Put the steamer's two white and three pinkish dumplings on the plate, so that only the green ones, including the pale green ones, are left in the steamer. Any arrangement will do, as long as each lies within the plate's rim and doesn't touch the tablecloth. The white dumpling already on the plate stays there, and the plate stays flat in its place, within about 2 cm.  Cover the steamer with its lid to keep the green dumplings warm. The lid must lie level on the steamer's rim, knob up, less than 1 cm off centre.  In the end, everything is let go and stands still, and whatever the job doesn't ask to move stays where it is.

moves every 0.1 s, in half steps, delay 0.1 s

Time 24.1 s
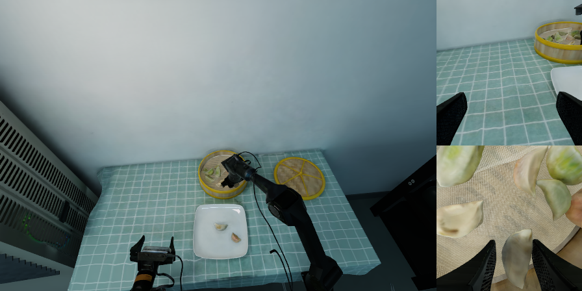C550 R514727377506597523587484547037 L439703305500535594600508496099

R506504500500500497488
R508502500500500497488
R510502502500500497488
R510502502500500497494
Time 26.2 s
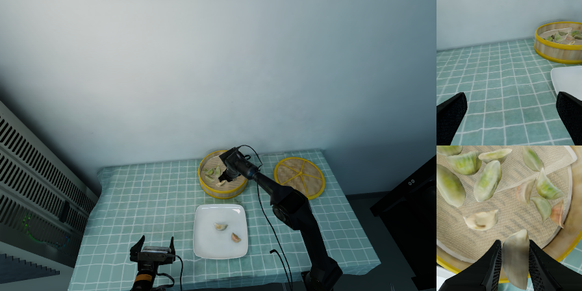C550 R510712376499594533587485546027 L439703305500535594600508496099

R480464424504494499500
R481468425504494499500
R479470430506494500500
R478472431506494503500
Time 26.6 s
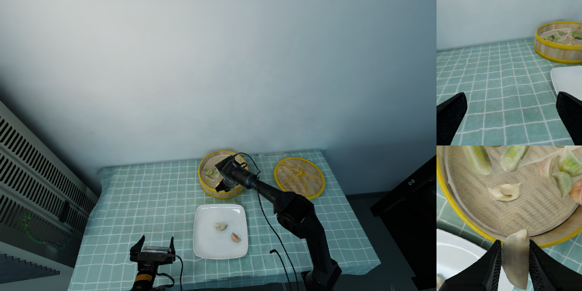C550 R507711362501595530585483550027 L439703305500535594600508496099

R479476430506494503500
R478478431506494503500
R478482431506494503500
R478484431506494503500
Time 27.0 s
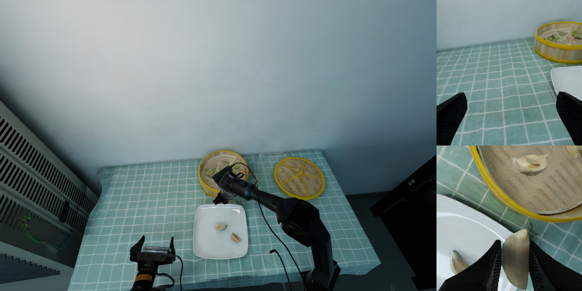C550 R505713349502596528583483553027 L439703305500535594600508496099

R476486430506494503500
R476488432503496503500
R475488431503496503500
R476488432504494504500
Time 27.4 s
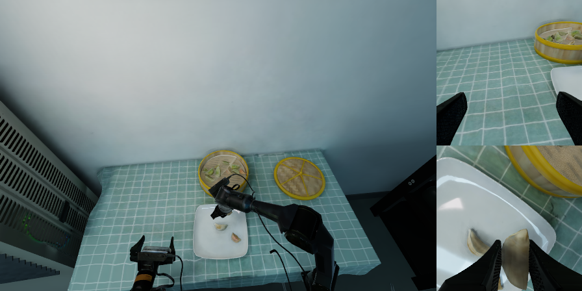C550 R502716335504596526581482556027 L439703305500535594600508496099

R475490431504494504500
R475490431504494504500
R475492431503494503500
R475494431501494504500
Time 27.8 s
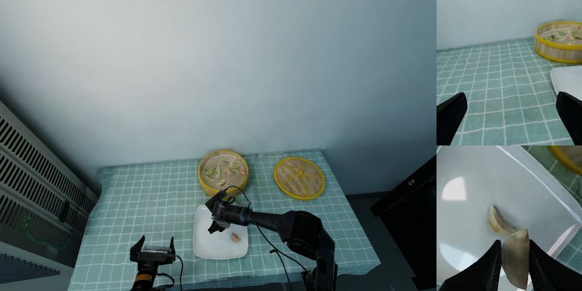C550 R500719322505597524579481559027 L439703305500535594600508496099

R476504438503496506500
R478512449503496506500
R480506467503498506500
R484512485504498504500
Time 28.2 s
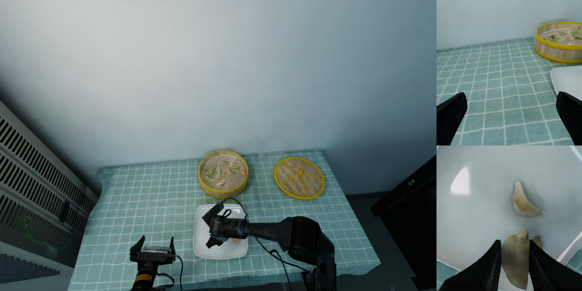C550 R498724312505597523577481561027 L439703305500535594600508496099

R487514498505498506500
R489516502505498506500
R490512504505498506500
R487506504505498506500
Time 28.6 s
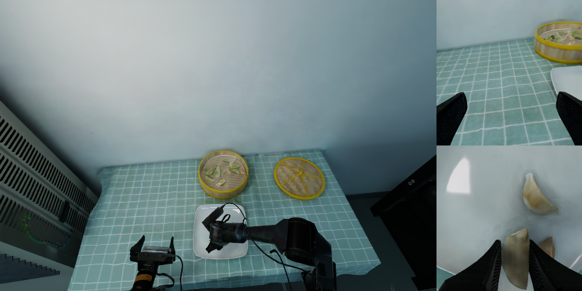C550 R498729310506597523577481561027 L439703305500535594600508496099

R487496504505498506500
R487494506505498506500
R487496506504498504500
R488498505504498504500
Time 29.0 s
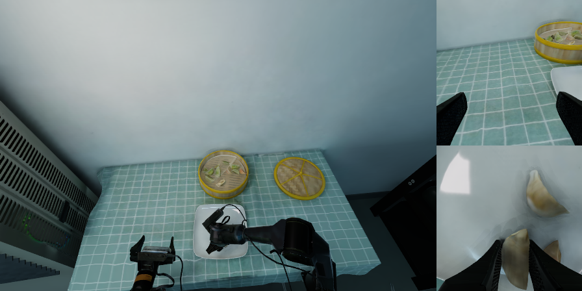C550 R497732310505597523577481561027 L439703305500535594600508496099

R488500505504498504500
R488494505505498506500
R488492505505498506500
R488492505504498504500
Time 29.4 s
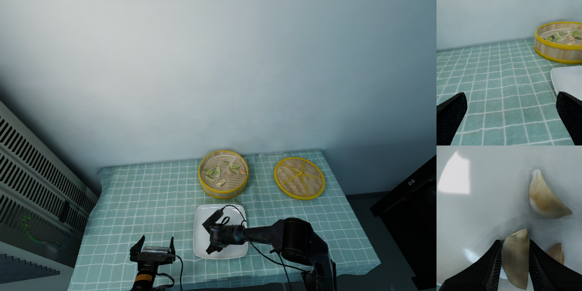C550 R497733310505597524577481561027 L439703305500535594600508496099

R488492505
R491492505
R491492505
R490492504
R493492504
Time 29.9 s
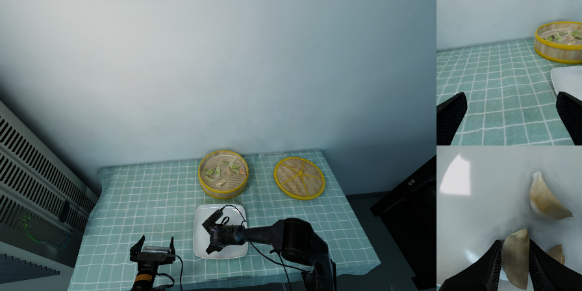C550 R497733310504597525577481561027 L439703305500535594600508496099

R496494501
R497494503
R497494500
R497494500
R497494500
R499494501
R499496501
R496496501
R496496501
R499496501
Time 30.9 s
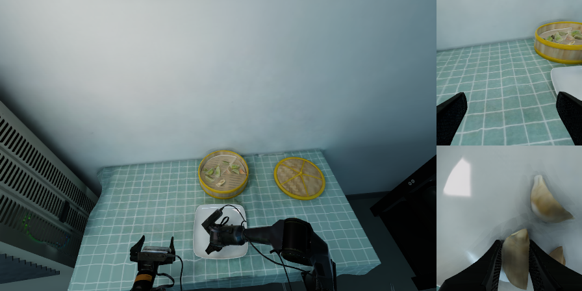C550 R496733310503597525577481561027 L439703305500535594600508497099

hold
hold
hold
R500498500499500501516
R500500500500500500516
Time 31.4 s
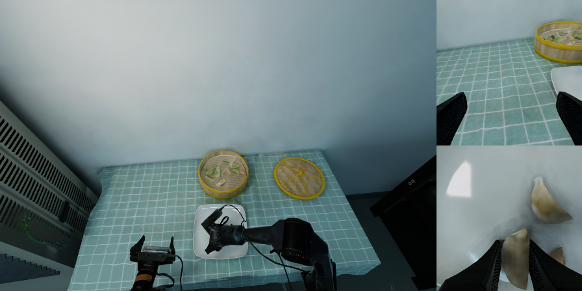C550 R496732310503597525577482561030 L439703305500535594600508497099

R501500499500500500510
hold
hold
hold
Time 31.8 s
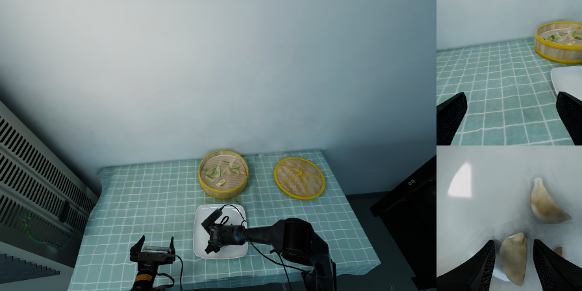C550 R496732310503597525577482561042 L439703305500535594600508497099

R503468500
R503434500
R509416519
R514412536501502499500
R523438555501504499500
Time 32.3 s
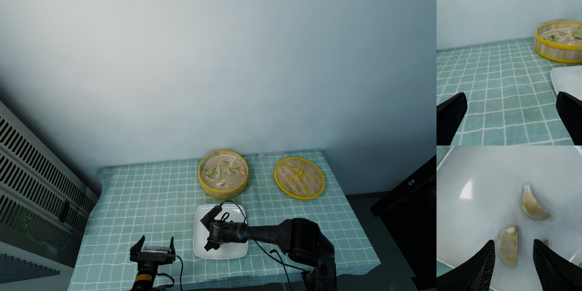C550 R496722312502596527577482562042 L439703305500535594600508496099

R531458569503506497500
R533474575
R532476577503504497500
R530476578504502499500
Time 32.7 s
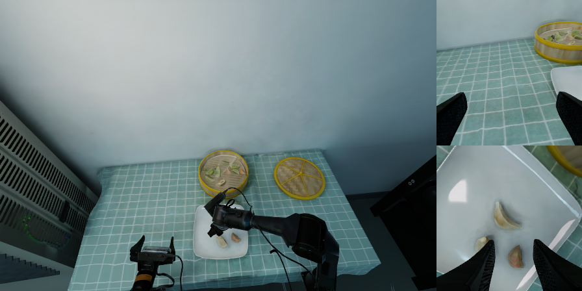C550 R500715323503596528578480559042 L439703305500535594600508496099

R527474578507502499500
R529474579507502499500
R530474581506502497500
R532476582506502497495
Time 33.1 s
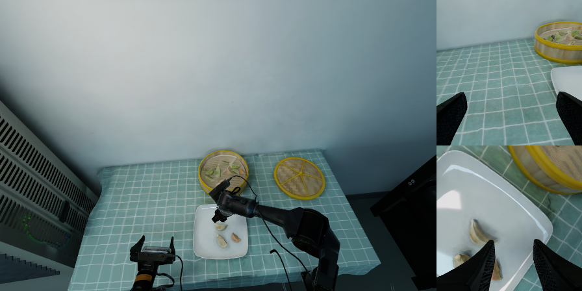C550 R504712335503595531579479557042 L439703305500535594600508496099

R533480581504502496495
R533488581506502495500
R533490581506502495500
R533492581504502496500
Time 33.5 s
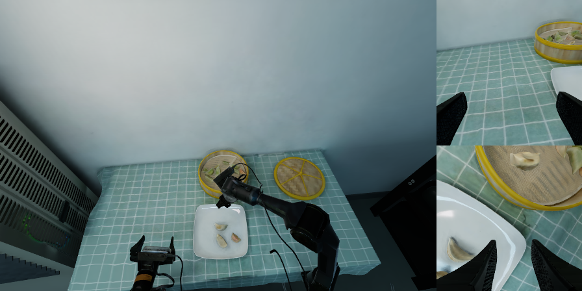C550 R508707348503594534580477555038 L439703305500535594600508496099

R534494582504502496500
R534498582503502494500
R533502581503502494500
R533506581503502494500
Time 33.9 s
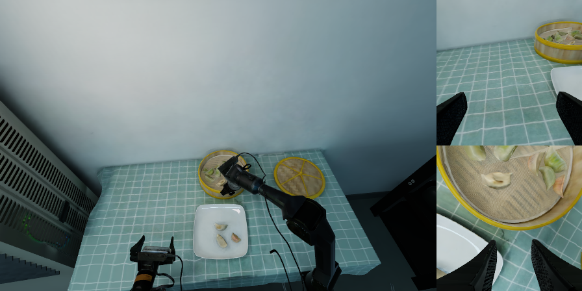C550 R513706361505593537581474553038 L439703305500535594600508496099

R533508581503502494500
R534512582503502494500
R533514578
R526512555
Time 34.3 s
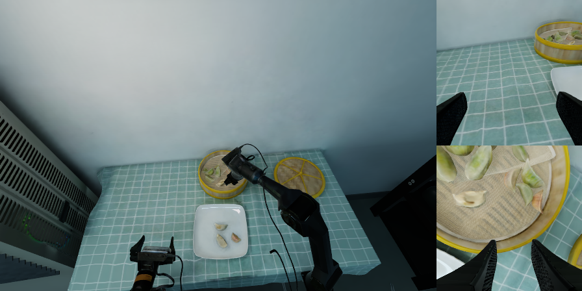C550 R518707374507592539581472551038 L439703305500535594600508496099

R520514546502500496500
R518516540
R516516542
R517516539500502497500
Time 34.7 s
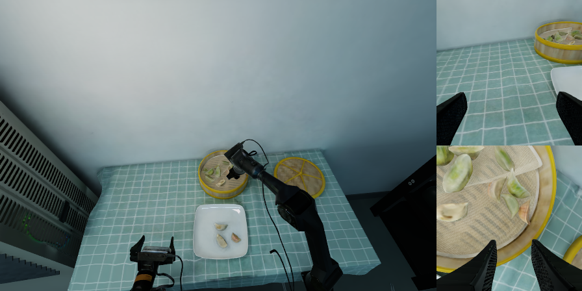C550 R521708381508591540581470551038 L439703305500535594600508497099

R514516530
R510518520
R509520516
R509518516
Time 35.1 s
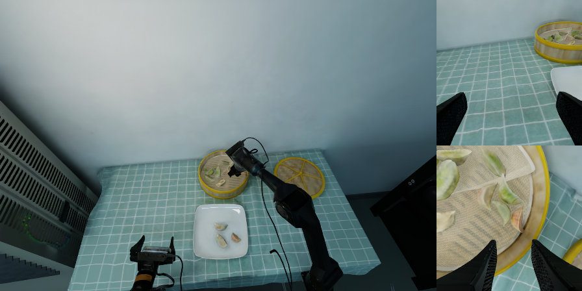C550 R522711386509591540581470550038 L439703305500535594600508497099

R508518517
R506516519499500499500
R504514516
R502510511
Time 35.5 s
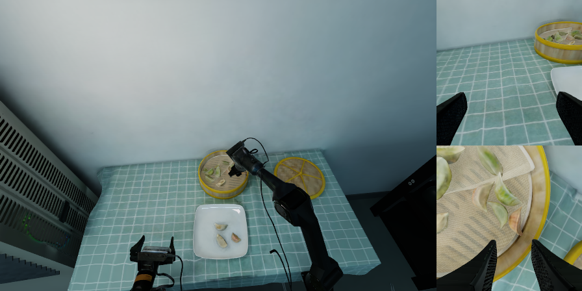C550 R523713387510591539581469550038 L439703305500535594600508497099

R504506507
R504506504
R504504504
R506506503
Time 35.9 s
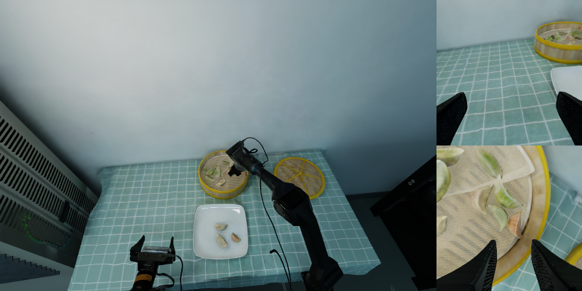C550 R523713388510591540581469550038 L439703305500535594600508497099

R506504503
R501504501
R500502500
hold
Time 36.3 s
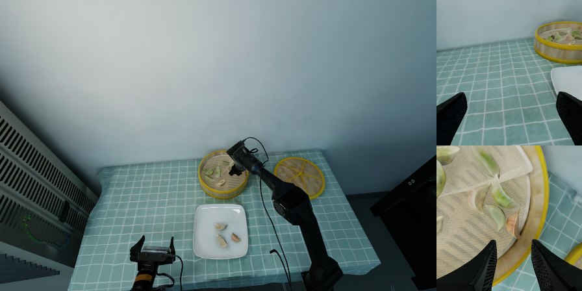C550 R524714389511591539581469550038 L439703305500535594600508497099

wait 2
R501512501500492497494
R504526504502484493494
R505542512505478490495
R509550516505478490500
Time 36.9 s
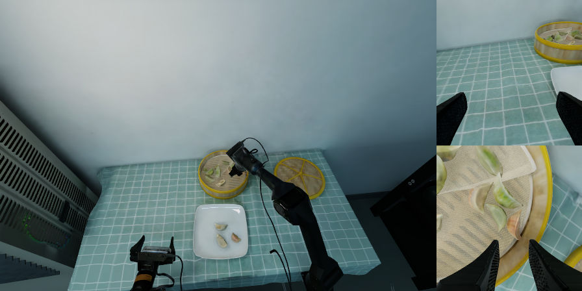C550 R524716389510591539578468554032 L439703305500535594600508497099

R511544517506480492500
R511538517505488493500
R506530516504494496500
R505526514
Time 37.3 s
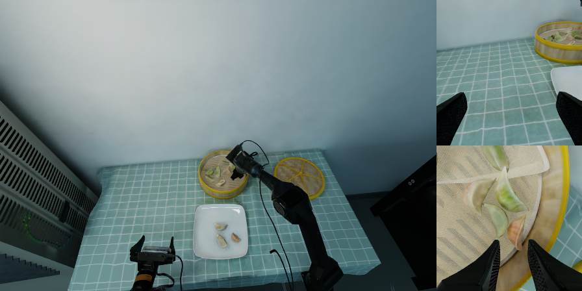C550 R525722390509591541572465560030 L439703305500535594600508497099

R505524512
R505520512
R507520510
R507520510
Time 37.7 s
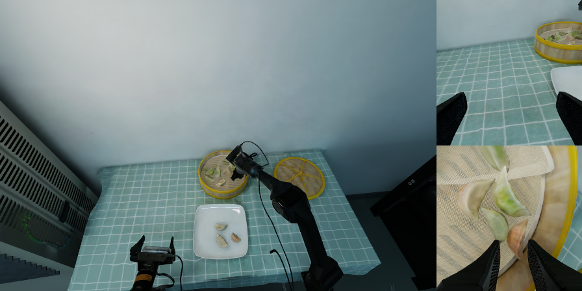C550 R525725392509590542572465560030 L439703305500535594600508497099

R507522510
R507520510
R507520507
R508520506
